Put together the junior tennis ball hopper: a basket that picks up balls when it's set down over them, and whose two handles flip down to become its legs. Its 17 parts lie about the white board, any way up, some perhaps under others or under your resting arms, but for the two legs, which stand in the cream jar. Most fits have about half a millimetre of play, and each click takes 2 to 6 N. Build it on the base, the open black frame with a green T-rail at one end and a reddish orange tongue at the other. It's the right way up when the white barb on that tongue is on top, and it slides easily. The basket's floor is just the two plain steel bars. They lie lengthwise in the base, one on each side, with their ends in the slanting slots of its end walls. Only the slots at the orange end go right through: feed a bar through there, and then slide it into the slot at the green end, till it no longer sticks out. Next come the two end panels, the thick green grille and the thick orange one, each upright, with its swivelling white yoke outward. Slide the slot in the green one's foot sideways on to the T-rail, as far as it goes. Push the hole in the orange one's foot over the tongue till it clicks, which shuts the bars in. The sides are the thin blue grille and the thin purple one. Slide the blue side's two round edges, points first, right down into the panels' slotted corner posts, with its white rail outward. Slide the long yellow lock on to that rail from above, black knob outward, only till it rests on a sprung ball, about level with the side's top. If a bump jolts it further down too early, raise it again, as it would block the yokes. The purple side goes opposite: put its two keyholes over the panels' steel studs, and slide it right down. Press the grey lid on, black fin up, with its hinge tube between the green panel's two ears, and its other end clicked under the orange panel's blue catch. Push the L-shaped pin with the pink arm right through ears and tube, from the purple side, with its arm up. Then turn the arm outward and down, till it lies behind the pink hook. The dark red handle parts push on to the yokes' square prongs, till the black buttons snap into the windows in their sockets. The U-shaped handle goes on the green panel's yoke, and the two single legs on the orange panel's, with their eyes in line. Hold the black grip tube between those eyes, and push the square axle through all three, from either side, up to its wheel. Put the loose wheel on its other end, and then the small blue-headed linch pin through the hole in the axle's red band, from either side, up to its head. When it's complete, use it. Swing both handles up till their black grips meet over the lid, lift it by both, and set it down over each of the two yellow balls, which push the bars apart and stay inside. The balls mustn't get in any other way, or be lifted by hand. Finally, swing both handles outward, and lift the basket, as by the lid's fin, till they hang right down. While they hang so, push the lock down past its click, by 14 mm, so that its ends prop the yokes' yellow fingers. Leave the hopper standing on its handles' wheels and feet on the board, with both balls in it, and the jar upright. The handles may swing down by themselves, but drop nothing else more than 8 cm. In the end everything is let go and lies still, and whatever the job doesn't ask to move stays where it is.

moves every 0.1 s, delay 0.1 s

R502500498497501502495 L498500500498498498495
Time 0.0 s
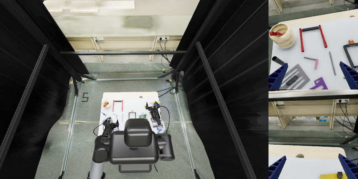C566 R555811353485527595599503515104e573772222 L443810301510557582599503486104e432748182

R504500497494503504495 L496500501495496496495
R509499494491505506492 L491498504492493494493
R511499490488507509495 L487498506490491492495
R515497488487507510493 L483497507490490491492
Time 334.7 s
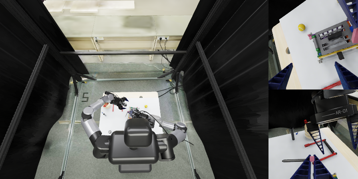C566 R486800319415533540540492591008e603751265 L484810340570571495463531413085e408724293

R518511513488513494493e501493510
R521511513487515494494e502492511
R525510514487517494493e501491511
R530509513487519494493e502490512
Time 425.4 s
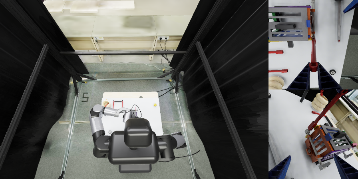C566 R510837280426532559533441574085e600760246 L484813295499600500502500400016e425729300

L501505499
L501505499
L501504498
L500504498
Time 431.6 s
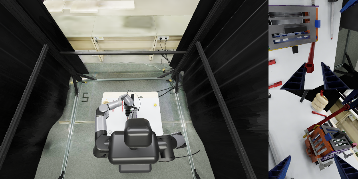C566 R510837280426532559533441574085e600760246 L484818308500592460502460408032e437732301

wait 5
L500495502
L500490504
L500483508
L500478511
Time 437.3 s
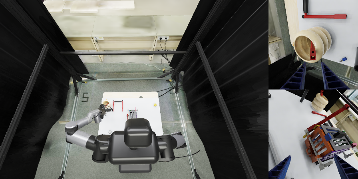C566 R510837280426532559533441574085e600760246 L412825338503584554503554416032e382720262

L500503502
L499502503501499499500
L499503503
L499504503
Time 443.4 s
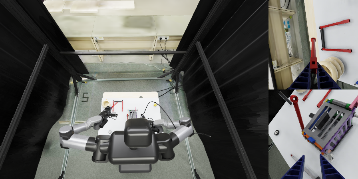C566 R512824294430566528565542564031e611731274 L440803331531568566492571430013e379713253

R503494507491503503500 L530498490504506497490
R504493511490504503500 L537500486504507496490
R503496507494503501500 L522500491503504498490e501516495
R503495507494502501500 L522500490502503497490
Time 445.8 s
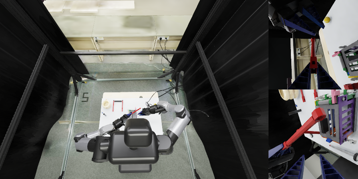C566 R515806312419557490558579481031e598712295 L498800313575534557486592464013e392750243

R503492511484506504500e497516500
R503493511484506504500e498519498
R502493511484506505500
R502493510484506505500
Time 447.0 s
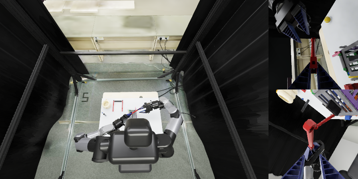C566 R514800319408533479537553423031e590732295 L498800313575533557486592464013e392750243

R496500500
R495501500e502507495
R494501500e501508495
R494500501
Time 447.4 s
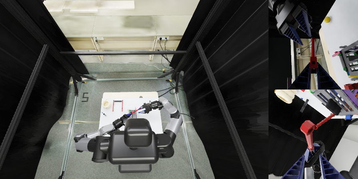C566 R513800319408533479536552422031e590733294 L498800313575533557486592464013e392750243

R494501499
R497501499
hold
hold
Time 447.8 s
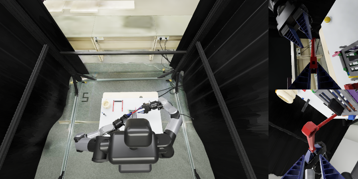C566 R511800319408533479536552422031e590734294 L498800313575533557486592464013e392750243

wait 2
R497501500
R494502499
R496502499
R496502499
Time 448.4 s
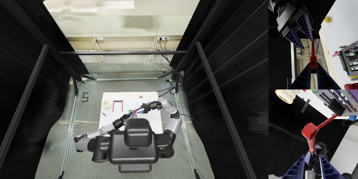C566 R510801319408533479536552422031e590734294 L498800313575533557486592464013e392750243

R494502499
R494502499
R494502499500501500500
R493502499
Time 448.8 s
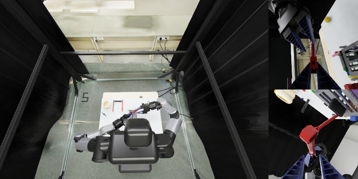C566 R508802318408533480536552422031e589735294 L498800313575533557486592464013e392750243

R494501499
R494501500
R493501499
R494501499
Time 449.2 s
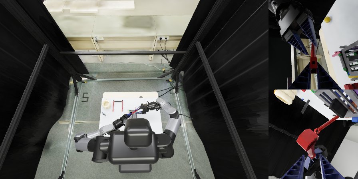C566 R505803318408533480535552422031e588735294 L498800313575533557486592464013e392750243

R493501499
R493502500
R494501499
R496501500
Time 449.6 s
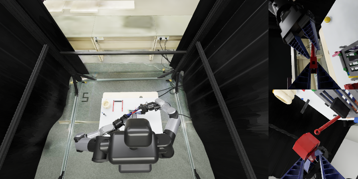C566 R503804317408533480535551422031e587736294 L498800313575533557486592464013e392750243

R496501500
R497500500
hold
hold
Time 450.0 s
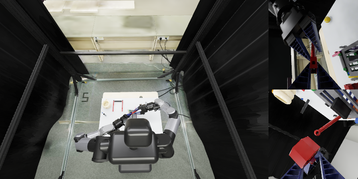C566 R501804317408533480535551422031e587736294 L498800313575533557486592464013e392750243

hold
hold
R500499502
R500499502
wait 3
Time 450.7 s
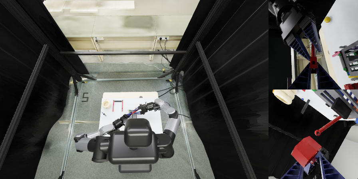C566 R501804317408533480535552422031e587736294 L498800313575533557486592464013e392750243

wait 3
R500500500500500500469
R500500500500500500469
R500500500500500500483
R500500500500500500490
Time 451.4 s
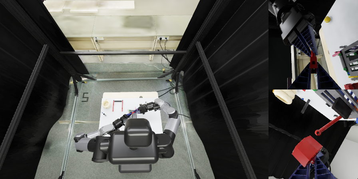C566 R501804317408533480535552422011e587736295 L498800313575533557486592464013e392750243

R500500500500500500490
R500500500500500500490
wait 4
L500500500500500500515
L500500500499500500515
L500500500499500500512
hold
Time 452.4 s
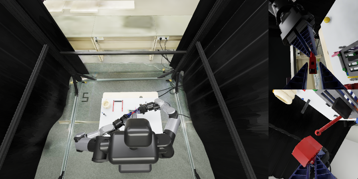C566 R501804317408533480535552422011e587736295 L498801313575534557486592463026e392750243

hold
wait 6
L491496493
L482492487
L478491483
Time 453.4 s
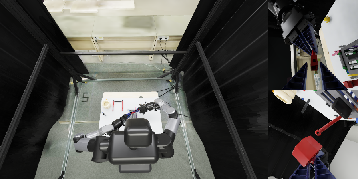C566 R501804317408533480535552422011e587736295 L495799311575534557486592464027e390748241

L478490484
L488500488498500501512
L497509493495500503512
R500499499503498499490 L503520490491500504519
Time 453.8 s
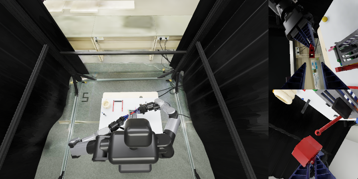C566 R501804317408533480535552422011e587736295 L489798306574536556485591461035e386743234

R501497498506496498490 L505528486490501505513
R503498499505497498490 L504522489493501504507
R503499498507496497490 L503522490493500504513
R504501496510494496490 L505529487491500504512
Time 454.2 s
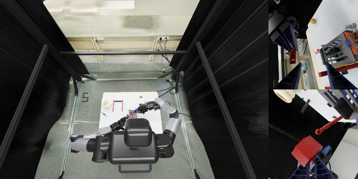C566 R502803317409536479539556427011e588733295 L490807301572547551480584450053e386742243

R503499497509494496490 L505527487493501503507
R504501496511493495490 L504528488492500504513
R504502496514492495490 L504532486489500505512
R503502497509494497490 L504521490492501504507
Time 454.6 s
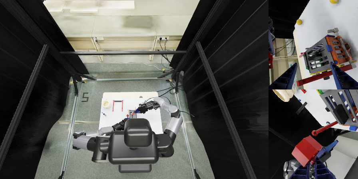C566 R503803316414545477549565441011e590728297 L492819296569557544476576439070e389745249

R503503496509494496490 L502513495495500503513
R505505495513492494490 L503511496495500502512e505503509
R505505495515491495490e508489498 L502507497497500501507
R506506494515490495490e508491497 L501502500
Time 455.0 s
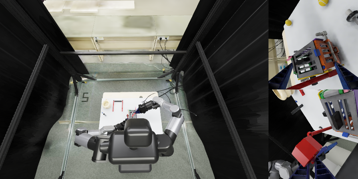C566 R504805315419554477558570459011e591723297 L493825293567563538473569433085e391746254

R505506494515491495490
R505506495516491494490
R506508494515490494490
R506509493515490494490
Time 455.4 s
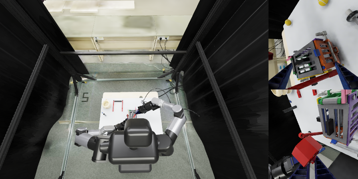C566 R507808313426565480568572484011e594718297 L493825293567563538473569433085e391747254

R506511494515491494490
R506510493515490495490
R506511493515490494490e504494498
R506511494515491494490e503494498
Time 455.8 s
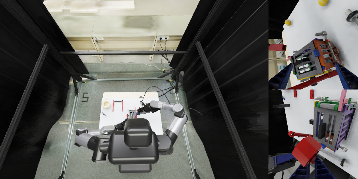C566 R509812312434574487574567510011e594714297 L493825293567563538473569433085e391747254

R503510494515491496490
R506511494515491495490
R506512493515491494490
R504512493514490494490
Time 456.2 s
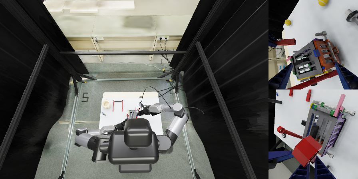C566 R511817311441580497575556534011e593710298 L493825293567563538473569433085e391747254

R505512493514490493490e498502501
R504512495516490494490
R502516494518489494490
R502518497519490495490e523543478
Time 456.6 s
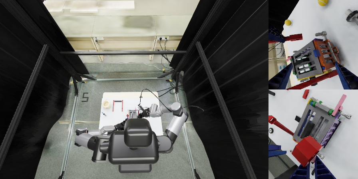C566 R513821308446584503574546549011e591708300 L493825293567563538473569433085e391747254

R501514501515493497490e520539478
R500510500509498499490e514531482
R499508497
R500508495501499500490
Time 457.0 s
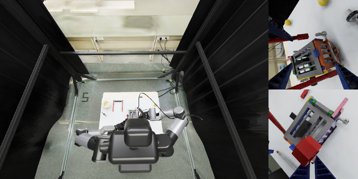C566 R514826308449585513570532563011e598722293 L493825293567563538473569433085e391747254

R500507497
R500506497e506517488
R500503498e508518486
R501504498
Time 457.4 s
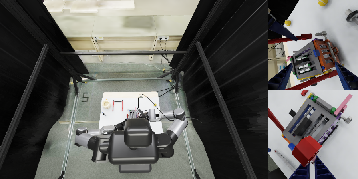C566 R514829306449585513569531565011e599726290 L493825293567563538473569433085e391747254

R501504498
R501505497
R500503498e502510493
Re502509493
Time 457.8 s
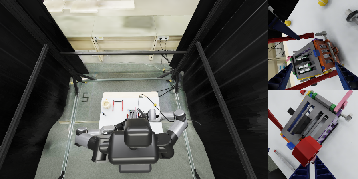C566 R514830306449585513570531565011e600729288 L493825293567563538473569433085e391747254

hold
hold
hold
hold
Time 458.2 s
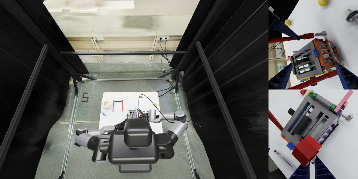C566 R514830306449585513570532564011e601731287 L493825293567563538473569433085e391747254

hold
hold
R500502499500500499490
R500503498
R499502498
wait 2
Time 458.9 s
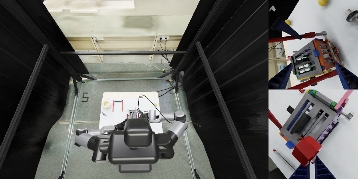C566 R514831305450586513570531564011e601732286 L493825293567563538473569433085e391747254

hold
R498499501
R498499501
hold
hold
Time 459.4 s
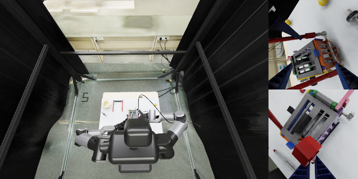C566 R514831305450586513570531564011e601732286 L493825293567563538473569433085e391747254

hold
hold
hold
hold
hold
hold
hold
hold
hold
hold
R501500500
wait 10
R500501499
R500501499
R500503498
R500504497
R500504497e502510492
R499504497e502511491
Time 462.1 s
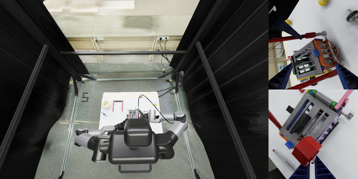C566 R514832305450586514570531565011e601732286 L493825293567563538473569433085e391747254

R499504498
R499505498
R500506497
R500507496
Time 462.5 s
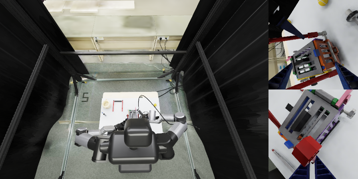C566 R514834304450586513570531564011e602735284 L493825293567563538473569433085e391747254

R500507496
R499507496e500510493
R500507496e500510492
R500506497
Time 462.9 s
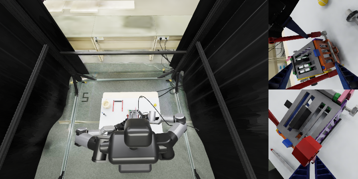C566 R514836303450585513570531565011e601738282 L493825293567563538473569433085e391747254

R500505498
R499504498
R499504498
R500504498
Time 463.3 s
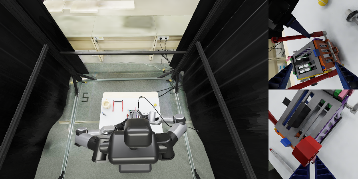C566 R514838302450585514570531564011e601739281 L493825293567563538473569433085e391747254

R500505498
R500500500
R500500500500500500490
hold
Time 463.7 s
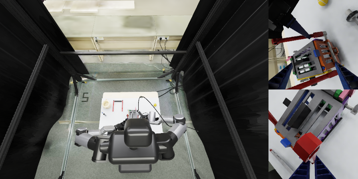C566 R514838302450585514570531564011e601740281 L493825293567563538473569433085e391747254

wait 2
R500502499
R500503498
R500503498
R501503498
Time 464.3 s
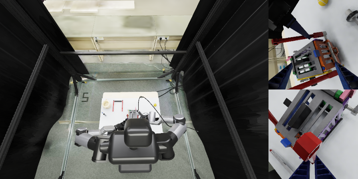C566 R514838302449585514570531565011e601740281 L493825293567563538473569433085e391747254

R501503498
R501503498
R501503498
R501503498
R501503498
R501503498
R501503498499500499517
R501503498499500499517
R501502498500500500513
R499500500
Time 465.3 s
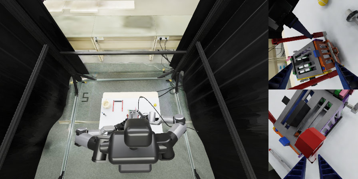C566 R514839302450585514570531565025e601740281 L493825293567563538473569433085e391747254

hold
hold
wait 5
R502495499
R505490498
